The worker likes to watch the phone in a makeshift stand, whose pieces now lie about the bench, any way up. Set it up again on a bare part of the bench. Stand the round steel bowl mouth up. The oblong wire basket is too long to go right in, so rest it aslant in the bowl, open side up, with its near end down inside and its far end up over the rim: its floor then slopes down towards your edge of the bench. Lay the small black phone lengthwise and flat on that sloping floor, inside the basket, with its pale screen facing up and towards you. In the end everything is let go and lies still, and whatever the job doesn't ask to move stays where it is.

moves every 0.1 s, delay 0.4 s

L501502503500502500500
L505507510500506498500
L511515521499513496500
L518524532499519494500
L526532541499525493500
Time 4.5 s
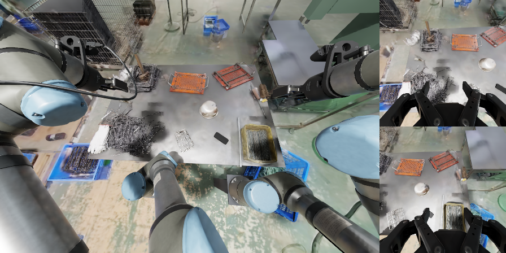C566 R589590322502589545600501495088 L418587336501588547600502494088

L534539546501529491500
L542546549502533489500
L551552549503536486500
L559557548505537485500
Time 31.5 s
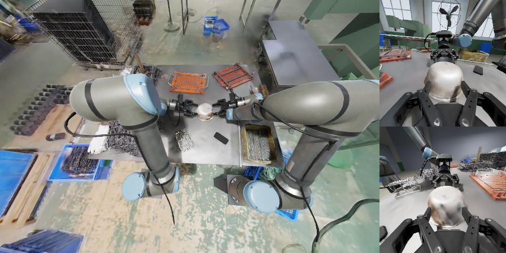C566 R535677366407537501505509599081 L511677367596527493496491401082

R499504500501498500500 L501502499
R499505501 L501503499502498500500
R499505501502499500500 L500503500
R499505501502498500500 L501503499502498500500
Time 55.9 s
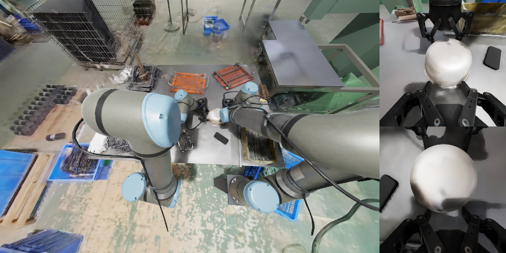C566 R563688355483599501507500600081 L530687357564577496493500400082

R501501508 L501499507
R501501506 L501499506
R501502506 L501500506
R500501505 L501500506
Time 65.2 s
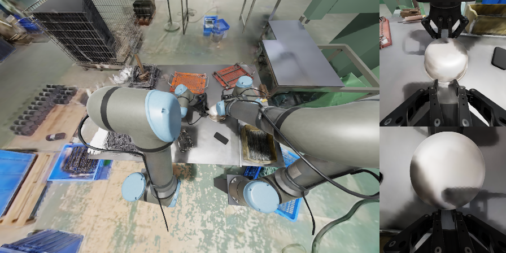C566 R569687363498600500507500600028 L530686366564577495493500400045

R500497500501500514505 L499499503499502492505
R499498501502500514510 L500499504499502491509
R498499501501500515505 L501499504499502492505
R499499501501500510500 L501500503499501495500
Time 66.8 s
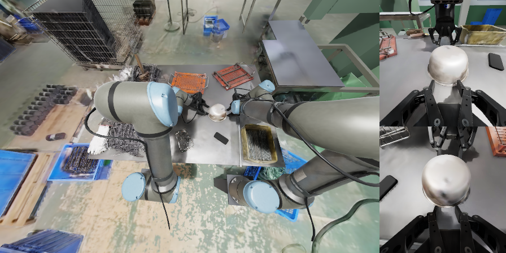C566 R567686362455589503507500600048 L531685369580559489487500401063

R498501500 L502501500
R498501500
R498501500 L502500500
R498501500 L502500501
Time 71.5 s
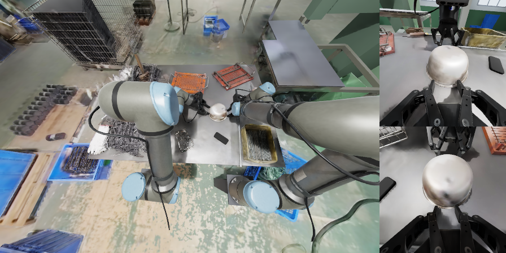C566 R568687362453588505511500599048 L533686369581557487488494401063

R501499501 L499499501
R501499502499500499500 L499499502502501500500
R501499502 L499500503
R501499502 L499500502503501500500
R499500502 L499500503
R499499503 L499501502503501499500
R498499503 L500500504
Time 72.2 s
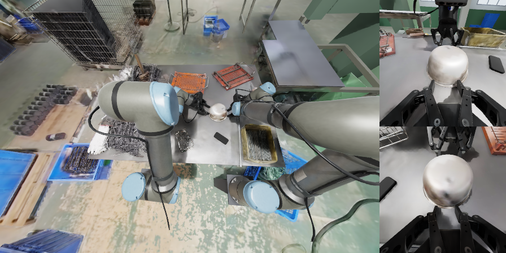C566 R568687362453588505511500599048 L533686369581557487487496401063

R499500502 L500501502
R498501501 L501501501
R498501501
R498501501 L502501500
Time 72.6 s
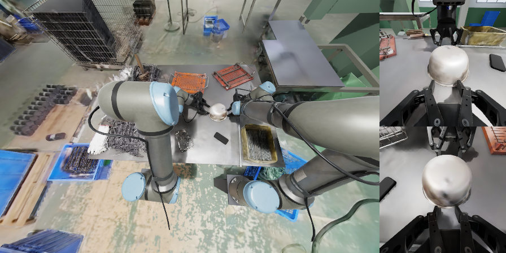C566 R568686363454589504511501599048 L532685370581557488486499401063

R498501501 L502501500
R499501501 L502501500
hold
hold
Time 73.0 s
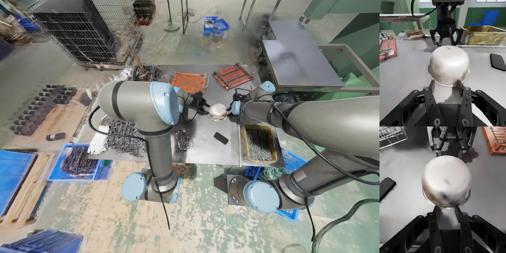C566 R567686363454588504511501599048 L533685370581557488486500401063

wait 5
L500500499498500500500
L500499499497500501500
L501497499495499501500
L500496500495498501500
L501495500494498501500
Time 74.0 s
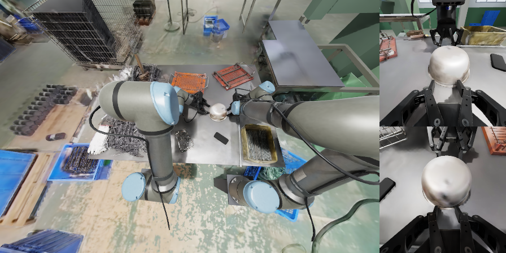C566 R567686363454589504511501599049 L533685371581557488486500401063

L500494500493498501500
L500494500492498502500
L500494499491496502500
L500494499491496503500
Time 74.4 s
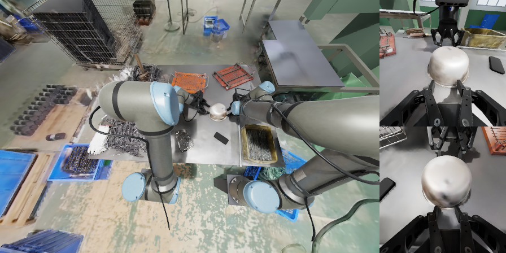C566 R567686363454589504511501599049 L533685370581557486487493401063

L500494498491495502500
L500494499491495502500
L499494498491493502500
L499494499491493502500
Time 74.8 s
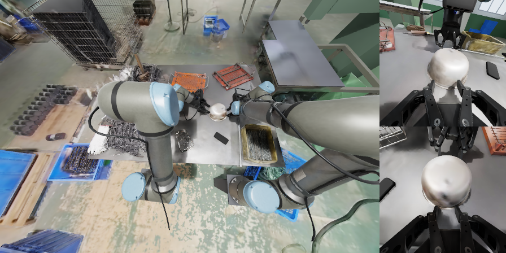C566 R567686363454589504511501599049 L533683370580557483491482402063

L499494498492493501500
L499495499492494501500
L500494499493494501500
L500494499493494501500
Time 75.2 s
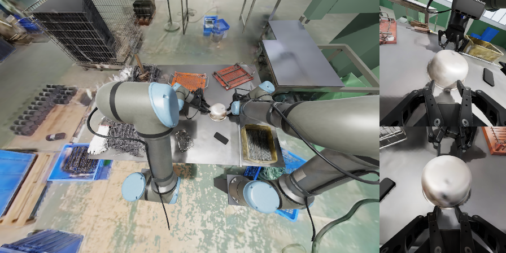C566 R567686363454589504511501599049 L533682369580557482499471404063

L500495499494494501500
L500496499495495501500
L500496500496496501500
L500496499497497501500
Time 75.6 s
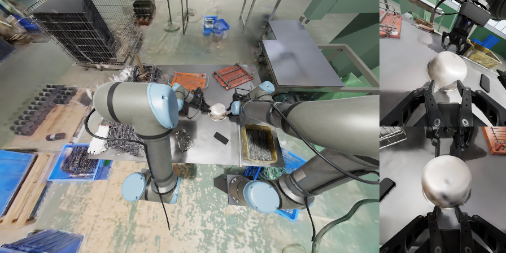C566 R567686363454589504511501599048 L533680368581556482507461408063

L500497499
hold
hold
hold
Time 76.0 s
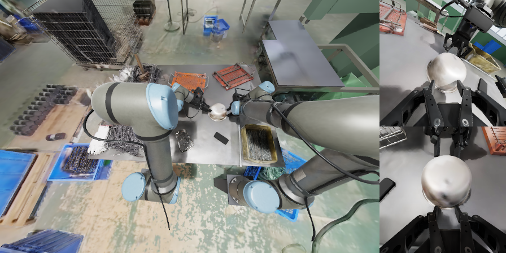C566 R567686363454589504511501599048 L533679368581556483512456411063

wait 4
R501499500500501501500 L498501500502501499500
R502498500500501502500 L496502501503502499500
R502498500501501504500 L495503502507504497500
R501500500501500506500 L496503503510506497500
R501501500501500507500 L497505503514508495500
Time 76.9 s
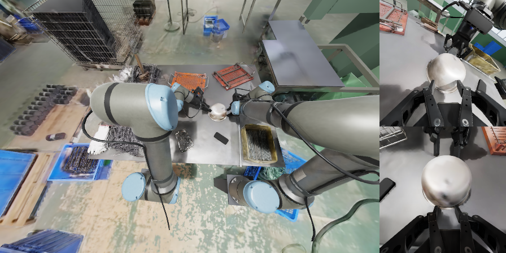C566 R567686363454589504511501599048 L533678368581556484513455412063

R501501500501500507500 L497506504515509495500
R500500500501500505500 L498507504515509495500
R500500500501500503500 L498507503514508496500
L499505502510506497500
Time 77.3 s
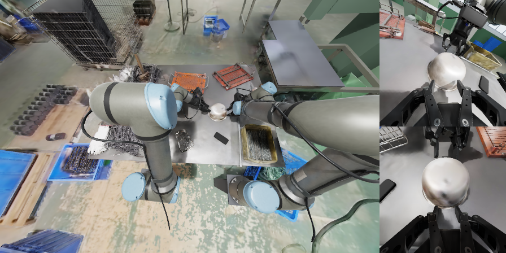C566 R567686363449586506512501599048 L532679368582555485507464407063

L499505502509505497500
L499505502508505497500
L499506502509505497500
L499504501505503498500
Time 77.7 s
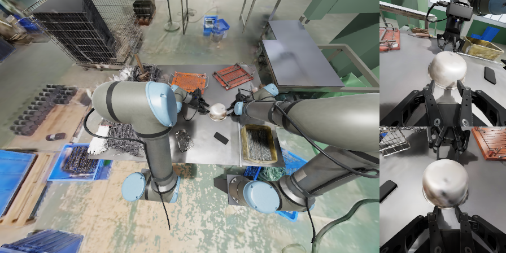C566 R567686363444583506512500599048 L532681370583554486495482402063

L499504501504502499500
L499504501503502499500
L499505501504503499500
L500504501503502498500
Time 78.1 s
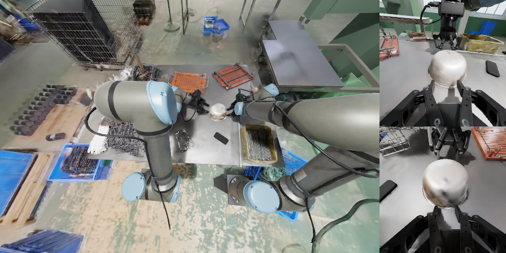C566 R567686363444583507512500599048 L531682370584552486488492401063

L500503501503501499500
L500503501
L499504501
L500505500500501499500
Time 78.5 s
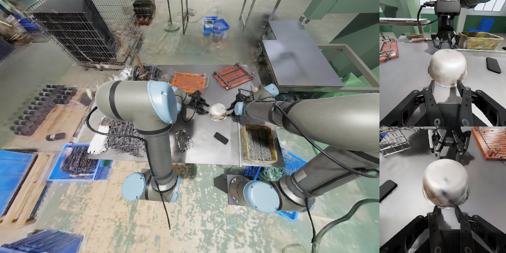C566 R568686363444583506512500599048 L531683370584552486485497401063

L500505501
L500503501
L500502501
L501502501
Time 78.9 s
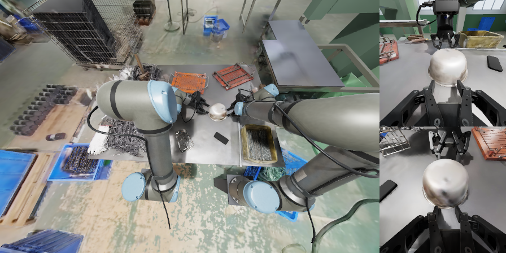C566 R568686363444583506512500599048 L531684370585552487485500401063

L502503501
L502503501
L501502500
hold
hold
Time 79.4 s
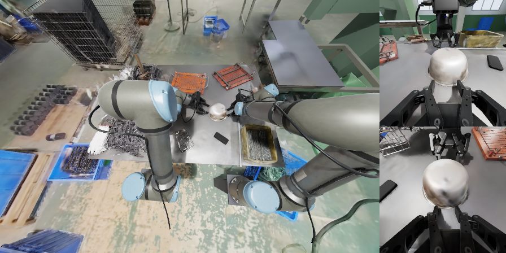C566 R568686363444583506512500599048 L531684371585551486484500401063

hold
R500501500 L501501500500500501500
R499501500499500498500 L501502500501500502500
R499501500499500497500 L501502500501500503500
R498500500499500496500 L501501501501500503500
R499499501
hold
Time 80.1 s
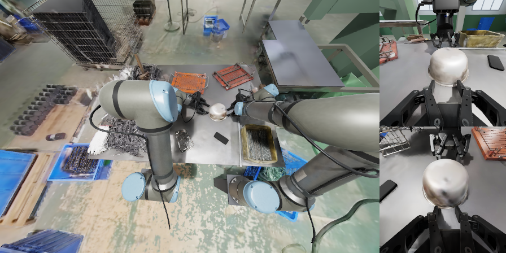C566 R568686363444583506512500599048 L532685371585552486484500401063

hold
hold
hold
hold
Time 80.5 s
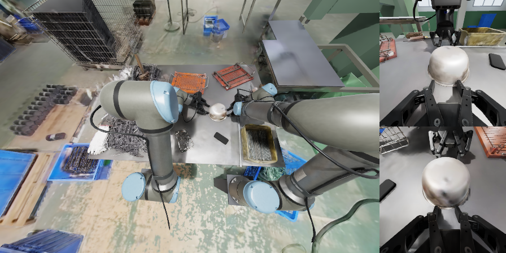C566 R567687363447585506512501599048 L532686371583554487484500401063

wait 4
R499499500 L501499500
R498499500
R497499500 L501500500
R497500500 L501500500
R498500500 L502500500
L502500499
L502499499
L501499498499499500500
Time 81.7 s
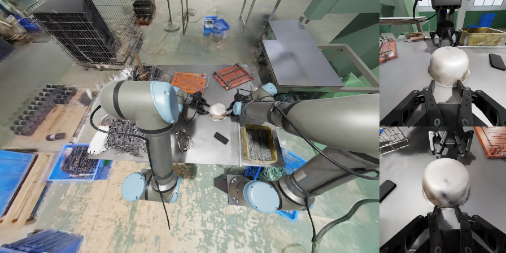C566 R567686363447585506512501599048 L533685371583554487484500401063

L501499498
L501498498
L501498499
L501497499500499500500
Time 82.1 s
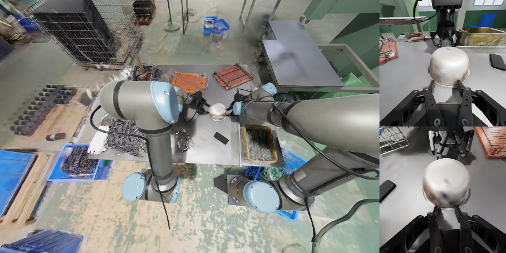C566 R567686363447585506512501599049 L533685371583555487484500401063

L501498499
L501497499
L501498499499499500500
L501497499498499500500
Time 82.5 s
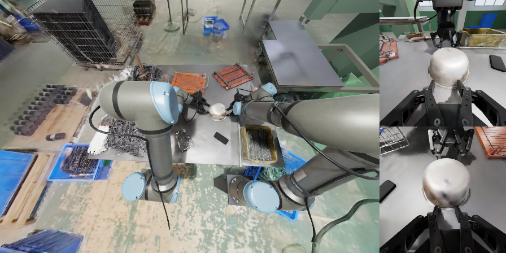C566 R567686363447585506512501599049 L533684371583555488485500401063

L501499499
hold
hold
hold
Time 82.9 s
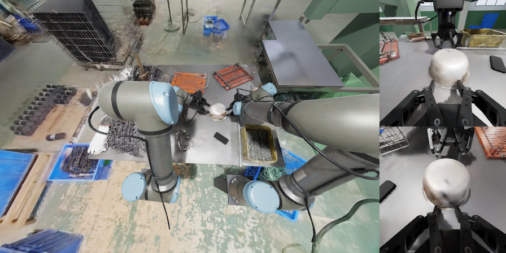C566 R566686363447585506512500599049 L533683371583555489487499401063

R503500500500499499500 L499500499
R506499501500498498500 L498500499
R507498501500498497500 L498500499
R507498503500497494484 L498500500
R507499504500496492484 L499501500498500500500
R505499504500496493485
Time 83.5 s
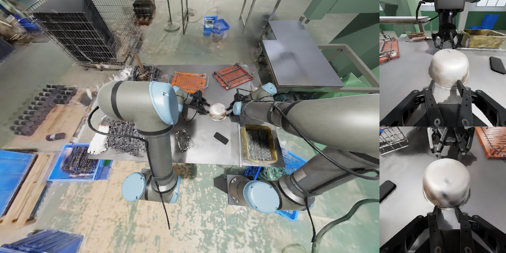C566 R567686363447585505511501599049 L533683371583555488487498401063

R505499504500496493500 L499501501498500500500
R504500504499495492500 L498502500497499501500
R504500505499494492500 L498503500497499501500
R503500504500495492500 L498503500496499501500
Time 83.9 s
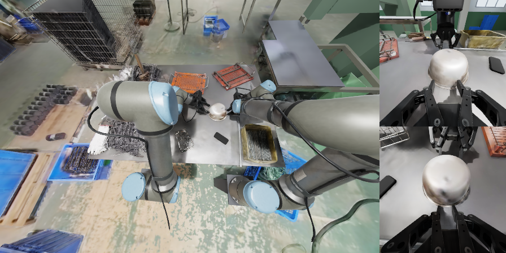C566 R569686364453588503507500600033 L533683371583554488487497401063

R502501504500495493500 L499503501497500500500
R502501503500496493500 L499503501496500500500
R501501503500497495500 L499503500
R500502501500498496500 L499502500
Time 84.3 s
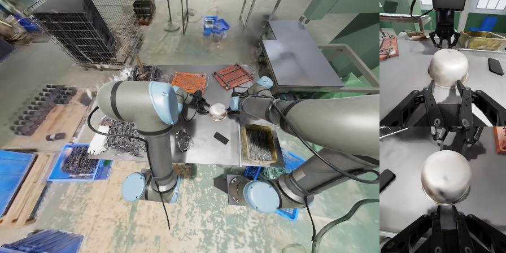C566 R570686365462592500501501600033 L532683371583555487488494401063

R498501501 L499502500
R499500501500499498500 L499503500499500500500
R499500501 L499502500
R499500501
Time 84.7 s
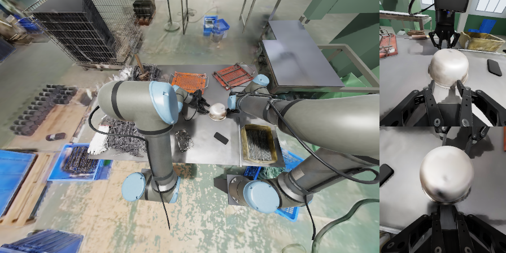C566 R570686366469595498496500600033 L532683371583554485488491401063

R499500501 L500501500
hold
R500500501 L501501501
R499501500
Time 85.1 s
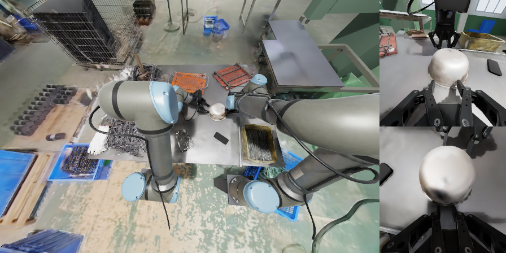C566 R569686366471596498495501600033 L532684371583554484488490401063

R498501500 L502501500
hold
L502501499
L502501499
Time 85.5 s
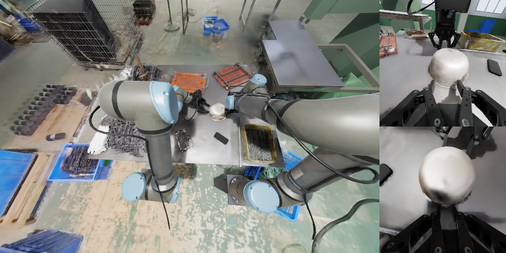C566 R568686367471596498495500600033 L532684371583554484488490401063

L502501499
hold
hold
hold
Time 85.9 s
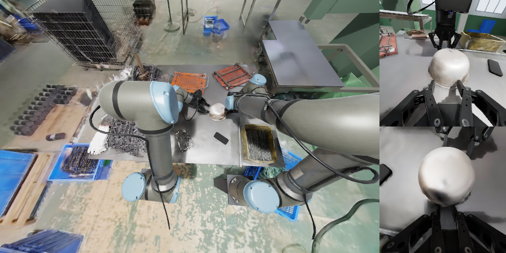C566 R568687367471596498495500600033 L533684371583554484488490401063

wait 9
L501500500501499500500
L502499500503499500500
L502498499502498500500
L502497499
L502496498498497500500
L502495498497497501500
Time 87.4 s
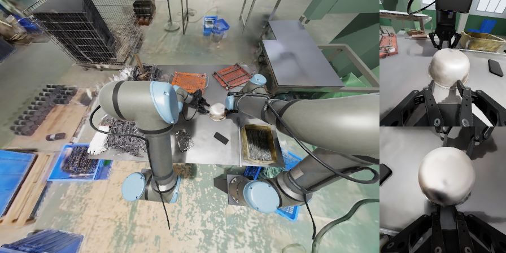C566 R568687367471596498495500600033 L533684372583554485488491401063

R498500499 L502495498493496501500
R498500499 L502495498491496501500
R498500499 L502497498493497500500
R498500499 L502497499
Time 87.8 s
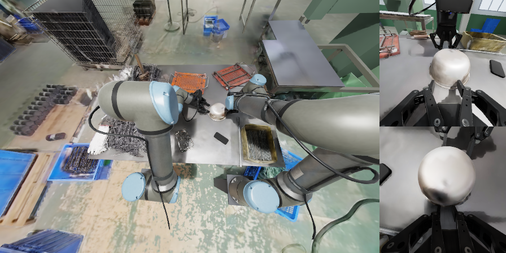C566 R568687367471596498495500600033 L533683372583555488491491401063

R498500499 L502498499
R498500499 L502499499
R498500499 L501499499
R498500499 L501499499
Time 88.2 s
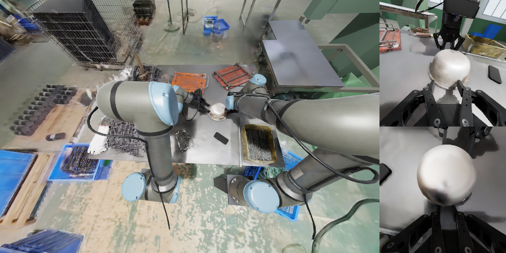C566 R568687367471596498495500600033 L533682371583555487496483402063

R498500499 L501499499
R498500499 L501499499
R498500499 L501499499
R498500499
R498500499
R498500499
R498500499
R498500499 L501498499501500500500
R498500499 L501497500503499500500
R498500499 L501497499499498500500
R498500499 L501498498495497501500
R498500499 L501497497490496501500
R498500499 L501497498489495502500
L501497497488494502500
L501497497487494502500
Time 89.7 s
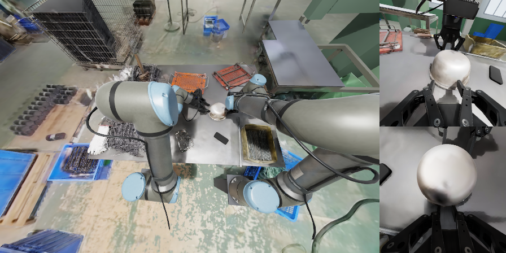C566 R568687367471596498495500600033 L533682371583555489498483402063

L501496497487493502500
L501496497487492502500
L501496497488491502500
L500497496489491502500
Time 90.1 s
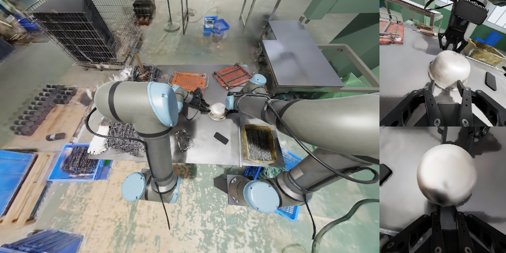C566 R568687367471596498495500600033 L533681370582555486505469405063

L500497496489491502500
L500497496489490502500
L500497496489490502500
L500497496490490502500
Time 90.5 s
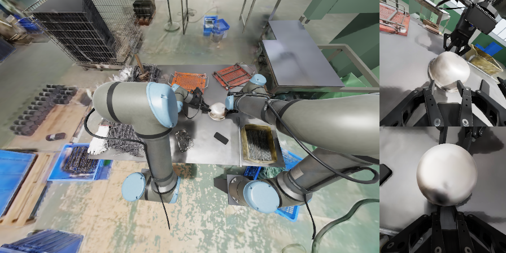C566 R568687367471596498495500600033 L533680369583555486517453413063

L500497497491491502500
L500498497493492501500
L500499497494494501500
L500499497495494500500
